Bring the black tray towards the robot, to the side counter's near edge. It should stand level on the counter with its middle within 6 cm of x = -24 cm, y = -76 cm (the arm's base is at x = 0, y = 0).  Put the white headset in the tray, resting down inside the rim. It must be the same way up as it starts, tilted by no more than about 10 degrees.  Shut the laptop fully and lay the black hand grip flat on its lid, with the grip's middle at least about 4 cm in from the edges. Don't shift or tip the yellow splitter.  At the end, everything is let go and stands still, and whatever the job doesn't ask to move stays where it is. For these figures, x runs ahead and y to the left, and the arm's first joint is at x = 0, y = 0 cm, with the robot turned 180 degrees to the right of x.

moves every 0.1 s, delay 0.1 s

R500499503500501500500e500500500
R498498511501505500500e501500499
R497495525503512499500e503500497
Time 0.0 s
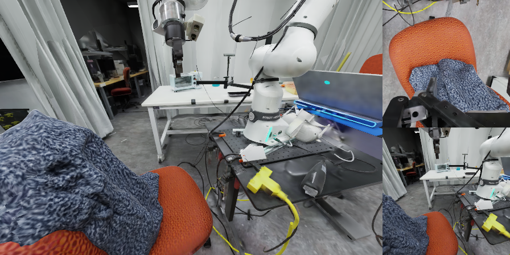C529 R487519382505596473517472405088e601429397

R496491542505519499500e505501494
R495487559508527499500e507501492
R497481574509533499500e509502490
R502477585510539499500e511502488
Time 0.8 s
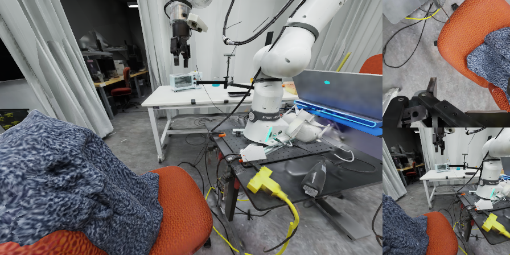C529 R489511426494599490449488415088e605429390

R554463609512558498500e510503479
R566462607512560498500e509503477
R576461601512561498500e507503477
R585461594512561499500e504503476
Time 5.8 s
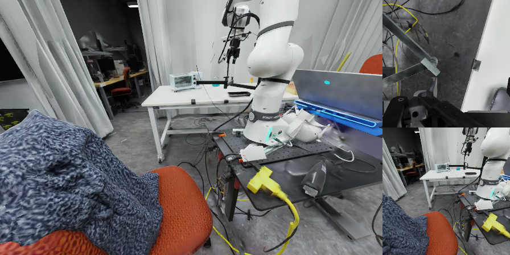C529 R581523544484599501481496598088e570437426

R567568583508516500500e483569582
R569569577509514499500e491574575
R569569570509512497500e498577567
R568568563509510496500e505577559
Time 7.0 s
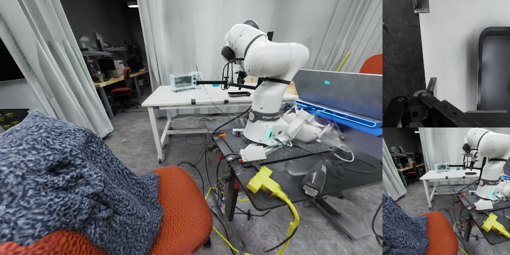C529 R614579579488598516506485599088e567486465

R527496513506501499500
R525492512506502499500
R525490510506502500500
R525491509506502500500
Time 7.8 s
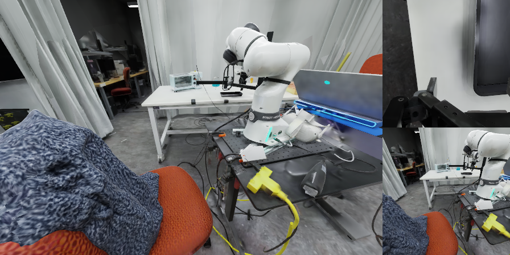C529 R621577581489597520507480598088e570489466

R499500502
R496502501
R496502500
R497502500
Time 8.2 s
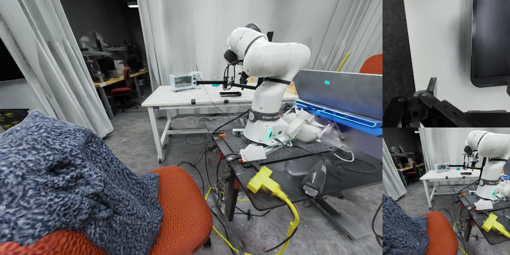C529 R621577582489597521507480598088e571489466

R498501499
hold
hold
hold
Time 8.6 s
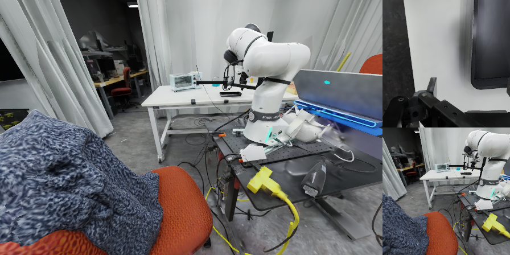C529 R621578582489597521506480598088e571489466

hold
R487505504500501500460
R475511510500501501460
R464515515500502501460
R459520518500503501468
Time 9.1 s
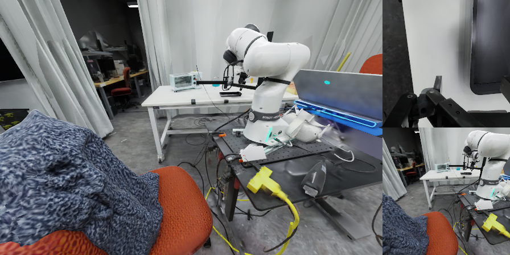C529 R615579584488597521507480598066e569490466

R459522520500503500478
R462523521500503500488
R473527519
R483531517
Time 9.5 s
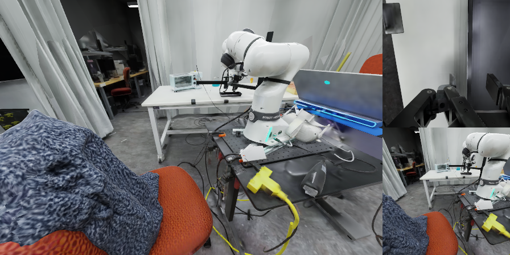C529 R603586589488597521508480598044e567496466

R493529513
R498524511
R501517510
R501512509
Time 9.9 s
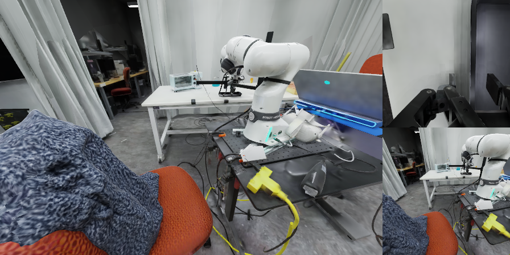C529 R600594591489597521509480598044e568502467

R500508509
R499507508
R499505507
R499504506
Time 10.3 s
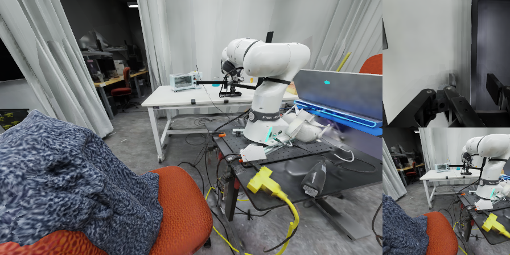C529 R601596592489597521509480598044e569504468

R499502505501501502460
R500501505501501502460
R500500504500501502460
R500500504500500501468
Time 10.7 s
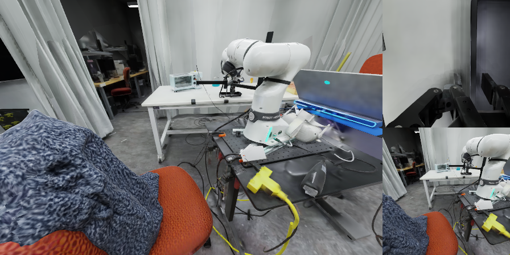C529 R600597592489597521509480597023e570505468

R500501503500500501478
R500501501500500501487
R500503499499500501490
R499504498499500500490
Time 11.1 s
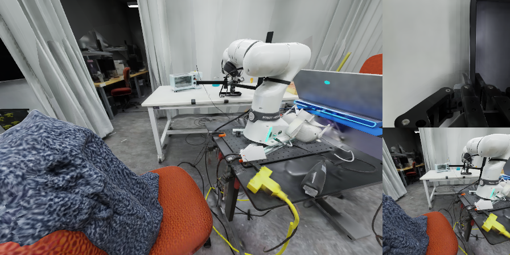C529 R601595594488597523510478597010e572505468

R499505497499500500490
R499505496
R499505496
R499505496
R499505496
R501505481
R503504466498498500491
R505504452
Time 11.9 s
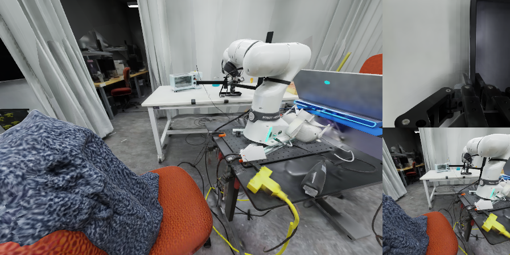C529 R601596594488596524509477597010e570504468

R505503444498497500491
R504503441497497500491
R502503445497498501491
R500503450497498501491
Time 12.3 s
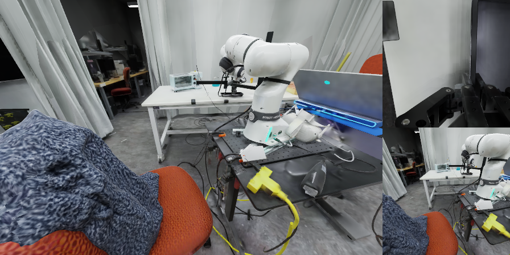C529 R603595586489596524507477597009e563498466

R499504455497499501491
R499504458497499501491
R498504464497499501491
R498505468497498501491
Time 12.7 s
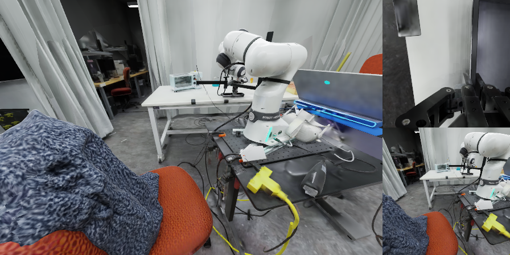C529 R603595581488596524508477597009e560494465

R497506471497498501531
R497506473497498501531
R497506475497498501530
R497499481499498500521
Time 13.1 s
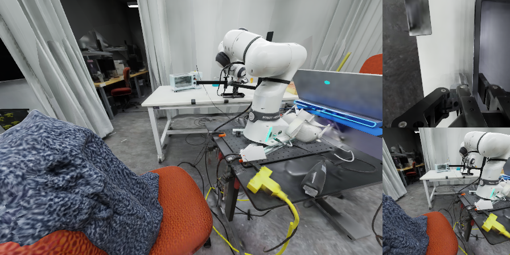C529 R603597578488597523507478597028e558492464

R499498482499499500512
R502499484
R507499488
R510499493
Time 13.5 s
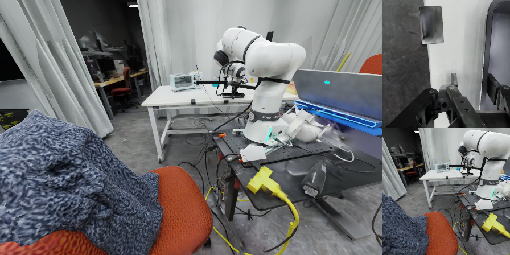C529 R600597575487597521505479598040e556490463

R509499497
R506499500
R504500503
R502500504
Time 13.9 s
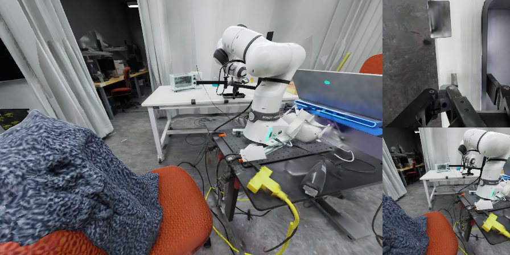C529 R602596573487597521506480598040e556489463

R502500504
R502476501500500500540
R503452498500500500540
R504430497500500500540
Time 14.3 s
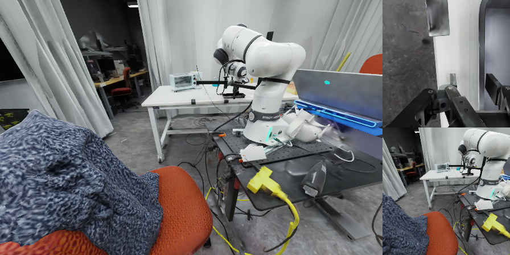C529 R604593574488597523506478597051e556486462

R502417493498500501537
R501414490497500502528
R501416488497501502519
R501419488496502502510
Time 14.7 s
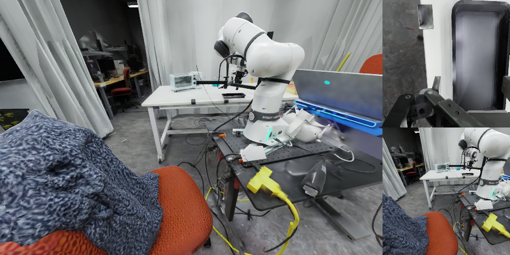C529 R607567575488596524504476597088e556475458

R501421488496502502500
R498446490496502501500
R496470492496502501500
R495490494496502500500
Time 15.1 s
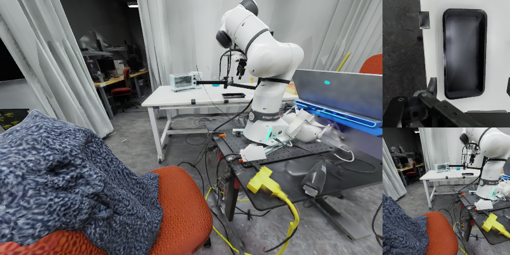C529 R608549573487596525504476597088e557467455

R495501495495502499500
R496503495495502499500
R496502496496502499500
R497501498497502499500
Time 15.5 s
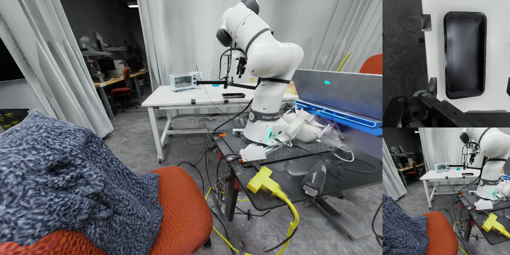C529 R607547572486596523505478597088e557466454

hold
hold
R502499501
R502500502
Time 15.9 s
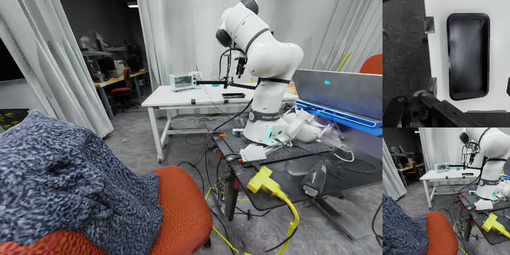C529 R606548571487597521507479598088e557466454

R502500502
R501500502
hold
hold
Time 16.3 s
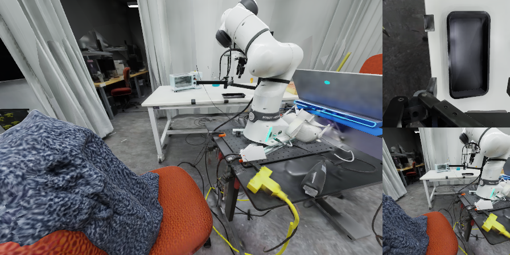C529 R607548572488597521506480598088e557466454

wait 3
R503499499e503498500
R513497493499501502500e509493499
R527493482498502504500e518485496
R543488469498503507500e529475492
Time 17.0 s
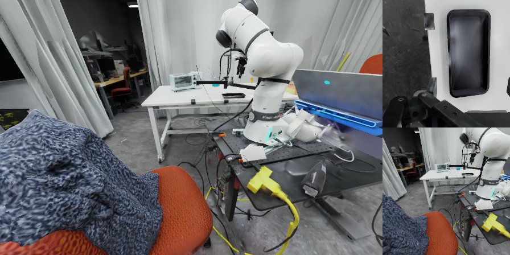C529 R609548571488597521507480598088e558466454

R554482456498503510500e541462485
R558476441499502514500e550450474
R556470427500500517500e557440462
R549465416502498519500e560433448
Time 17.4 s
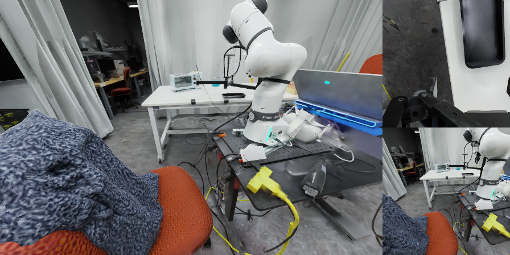C529 R630545559486598516515486598088e568460453

R540460407504495519500e560430434
R529455400506493519500e556430419
R518450395508490518500e549433406
R507447391510487515500e539438393
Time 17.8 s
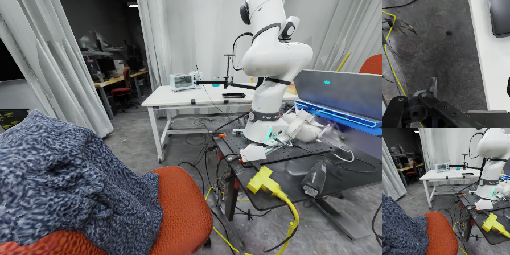C529 R655533527471595515518490598088e587443436

R498444388511485511500e525445382
R489443385512483507500e509453375
R481445385513481502500e491463371
R476448385512481496500e472473372
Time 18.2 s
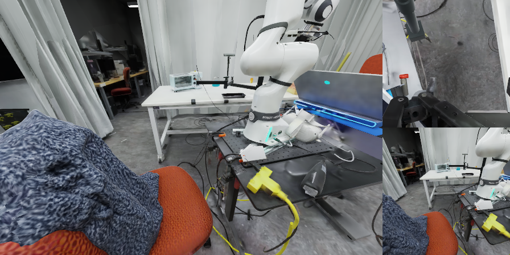C529 R663516492462591517509486599088e594431408

R470455387510480491500e456485377
R466462391508481487500e441496385
R464470395505482484500e430506397
R464478401502483482500e422515412
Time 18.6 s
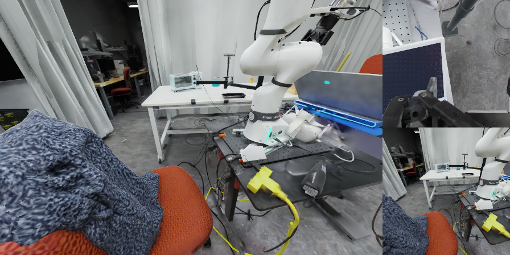C529 R662501456469594516494481598088e584426379

R465486408499484480500e418522427
R467493417496486480500e418528442
R470498427494488481500e422531455
R473502438493490482500e429531467
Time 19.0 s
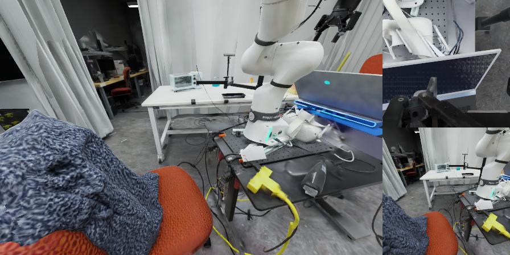C529 R656493427485598509483488598088e564431361

R476504450493491485500e439529477
R479507463494492488500e450526484
R484508478495492491500e464520489
R488510490497492494500e478513493
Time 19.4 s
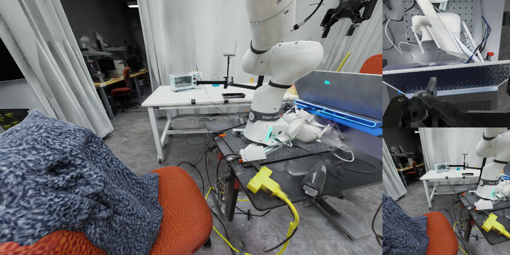C529 R652492413497600502481497598088e550437355

R491511499498492497500
R493511502498492498500
R494510504499492498500
R495509504499493498500
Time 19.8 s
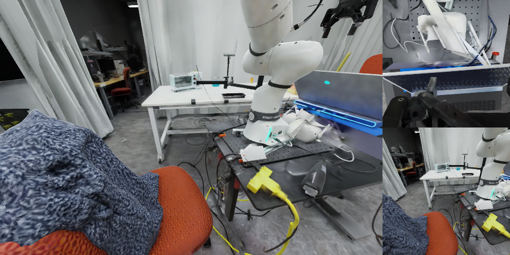C529 R651492411499600501481499598088e547439354

R495509504499493498500
R496508504499494498500
R499505503500496498500
R501503502501498498500
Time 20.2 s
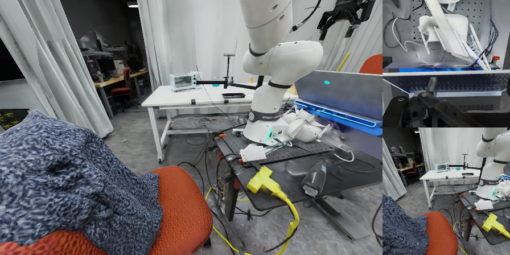C529 R649494412499600499475500597088e546439354

R502501501
hold
hold
hold
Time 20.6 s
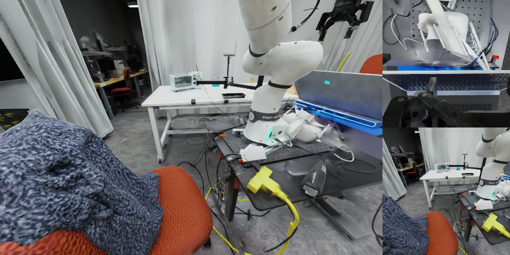C529 R649494412500600500474500597088e545440354

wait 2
R499514499
R497529498
R495541497e503510479
R493548495e503514473
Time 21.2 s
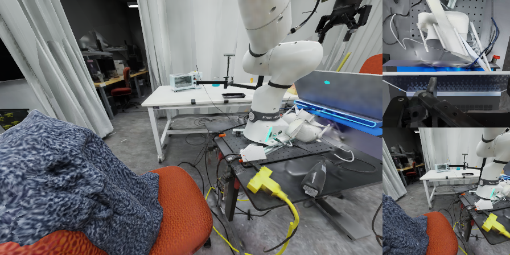C529 R650500412500600499474501596088e545440353

R491549497
R488548500
R490548502
R493548503e508511476
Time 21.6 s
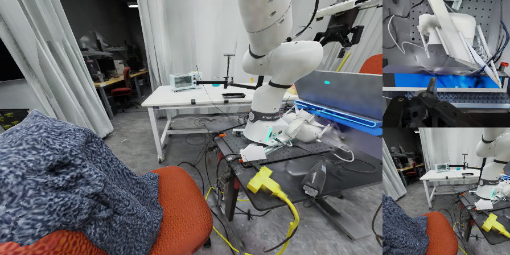C529 R648513410500600499473501596088e545442350

R496548503e513508478
R509540508
R521532514
R524522513
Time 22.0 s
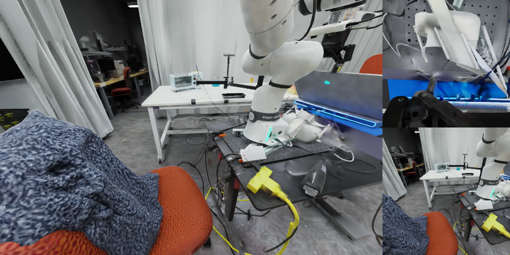C529 R650528410502600501472500596088e548442347

R531507513
R537494513498502502500
R543483514498502502500
R549479516499501502500
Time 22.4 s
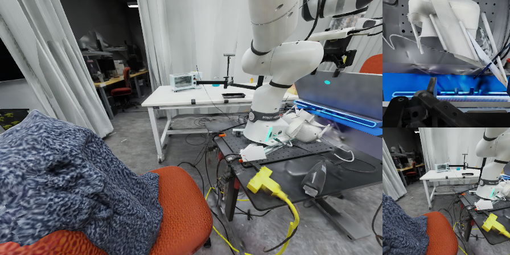C529 R657529413502600501473500596088e556438350

R555477518
R558479519
R560482520
R562485520498500503500
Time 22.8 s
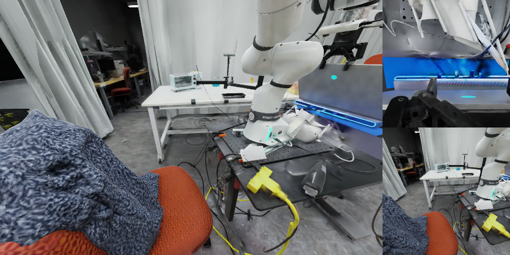C529 R668523416502600502473499596088e565433355

R562487520498500503500
R563491521
R563495521
R563497521
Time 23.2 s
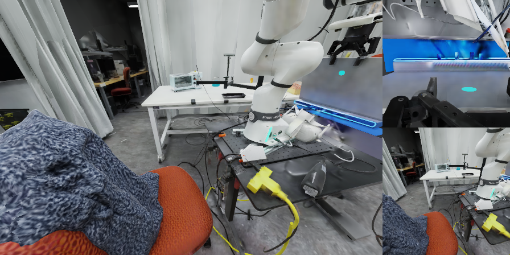C529 R682520419501600501473499596088e576428365

R563502521
R564507522
R563510522
R562515521
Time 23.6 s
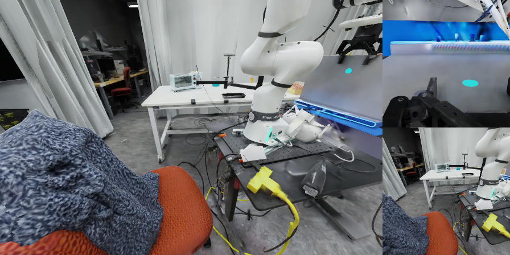C529 R696520423500600502473498596088e588426378

R562519521
R561521521
R560524521
R558528520
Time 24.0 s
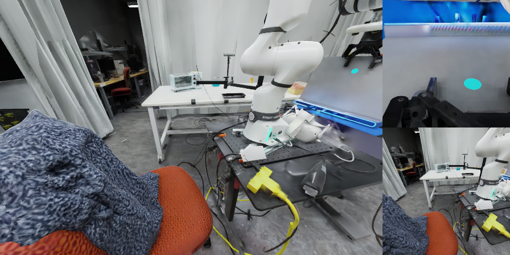C529 R709526427499600502474498596088e598428392

R556530519
R553534518
R551538517
R548540516
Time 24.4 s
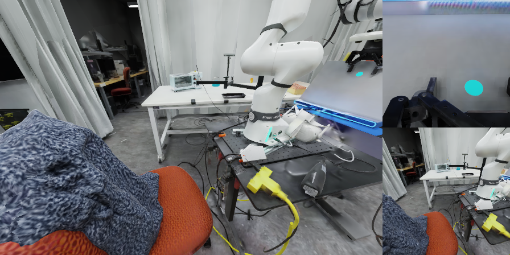C529 R721534430499600501474499596088e608433405

R543544516
R539547516
R536548515
R531551515
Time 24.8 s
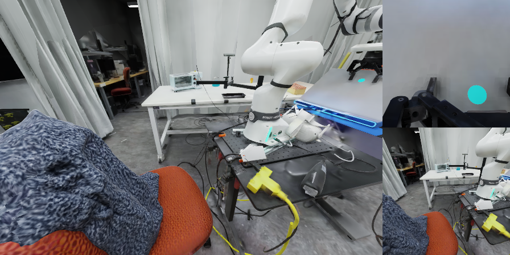C529 R730546432500600500473500596088e618440413

R527553514
R524553513
R518540512
R514536511
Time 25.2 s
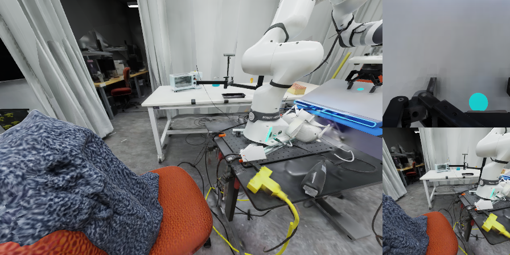C529 R735559433500600499473501596088e625447418

R511533511
R508529510
R506528510
R505526509e509518515
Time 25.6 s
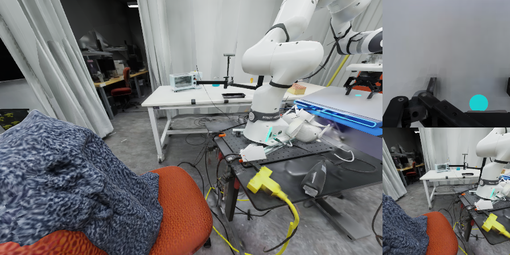C529 R737566433500600499473501596088e628451420

R504522510e507516514
R503519509
R503517509
R503516509
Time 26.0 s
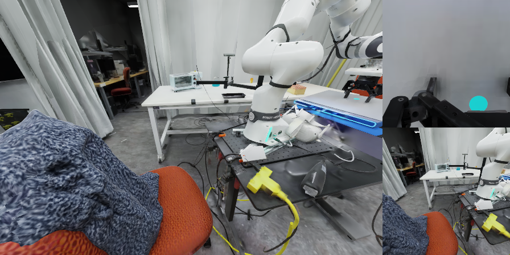C529 R738570433500600500473500596088e630453422

R502517509
R502514508
R502515508
R502516509
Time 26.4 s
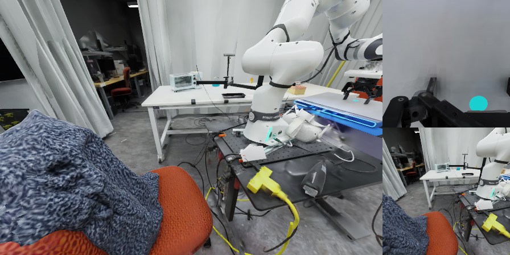C529 R738572433500600500473500596088e630454422

R502515509
R502513509
R502511509
R502509510e501510512
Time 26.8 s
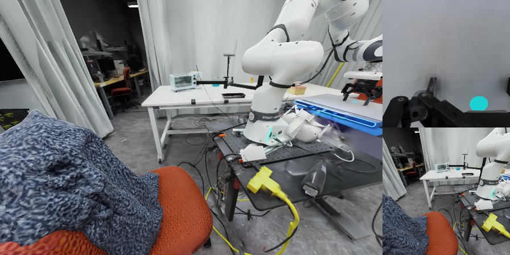C529 R738574433500600500473500596088e631455423

R502508510e501510512
R502507509
R501506507
R500506506
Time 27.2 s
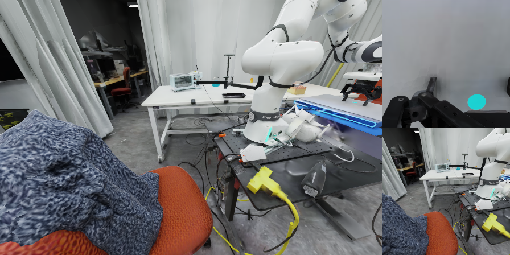C529 R738575434501600500473500596088e631456424

R499506505
R499506505
R489485499501505503500
R478463494502510505500
R462450485504517509500
R448440480507522511500
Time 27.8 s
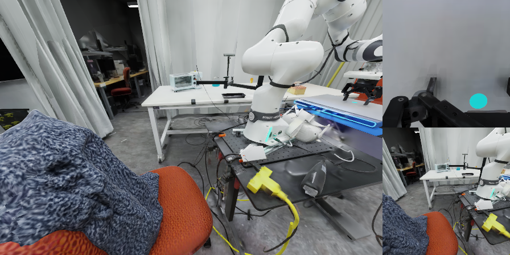C529 R737571432498600500478500598088e629453423

R440448478508524512500
R437460478509524512500
R436475479508523512500
R437485480508522512500
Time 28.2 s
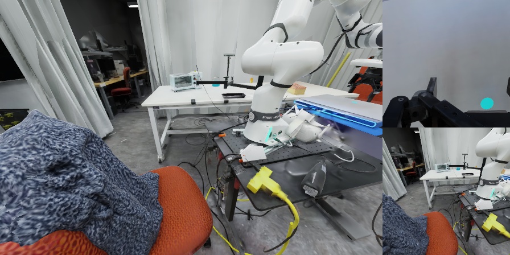C529 R725559424490599508500492600088e622444417

R437491482508522513500
R438492483508523513500
R440491484509523512500
R441490484509523512500
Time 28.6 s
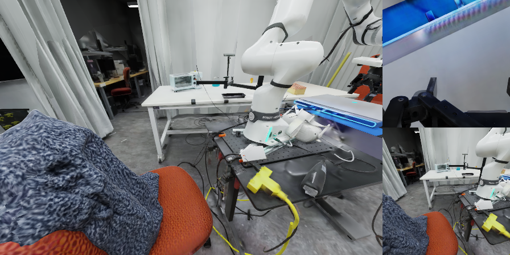C529 R711560415483597515522489597088e617438410

R441489485509523512500
R441489486510524512500
R441489488510524512500
R442489488510523512500
